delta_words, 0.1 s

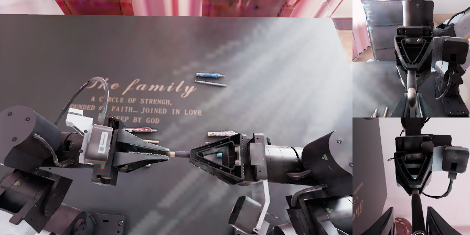R 24 322 76, -100 0 9, 0 -100 -2, 31. L -37 314 81, 100 0 -5, -5 2 -100, 9. Camera 557, -3 91 42, 100 3 0

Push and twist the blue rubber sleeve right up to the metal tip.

R near 4 tipnear 1 ccw 1 open 1 L left 2 down 8 near 5 tipnear 2 cw 1 tipleft 1 close 9
